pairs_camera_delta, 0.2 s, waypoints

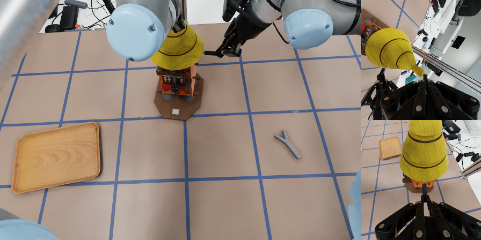R 124 -210 713, -43 32 84, 14 -90 41, 12. L -19 -296 565, 15 -58 80, -47 -75 -46, 0. Camera 798, -5 -42 -91

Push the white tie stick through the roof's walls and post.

R: position x=-6 y=-1 z=+2 rotation rx=+0.0 ry=-0.1 rz=+0.0 grip=-12 | L: position x=+0 y=+4 z=+5 rotation rx=-0.8 ry=-0.1 rz=+0.2 grip=+1
